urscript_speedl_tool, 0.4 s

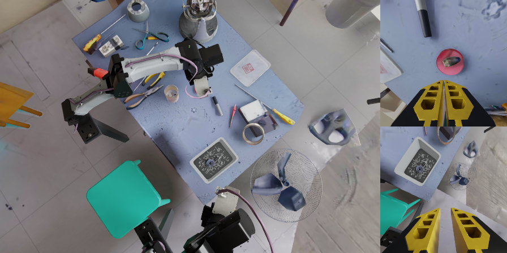R 106 676 -124, 33 91 25, 92 -25 -30, 18. L 49 846 373, 20 98 6, -94 21 -26, 1. Camera 903, 0 98 20, 100 0 0

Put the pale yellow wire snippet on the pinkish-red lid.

speedl(in_tool([0.000, 0.000, 0.000, 0.00, 0.00, 0.00]), a=5) # right
rq_move(208) # right
speedl(in_tool([0.004, 0.015, 0.042, -0.08, 0.00, 0.00]), a=5) # left
rq_move(255) # left
